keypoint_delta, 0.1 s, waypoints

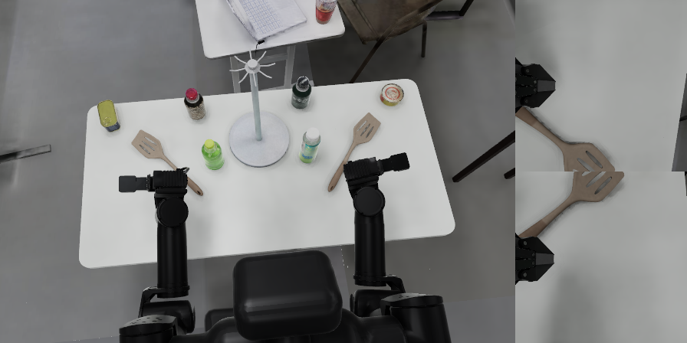R 311 1195 431, 22 95 24, 21 19 -96, 0. L -311 1194 388, -30 94 17, -5 -20 98, 0. Camera 1269, -1 94 35, 100 1 0

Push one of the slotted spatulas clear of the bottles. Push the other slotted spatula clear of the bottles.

R505499513495504487493503487 L495502507514507493518506493
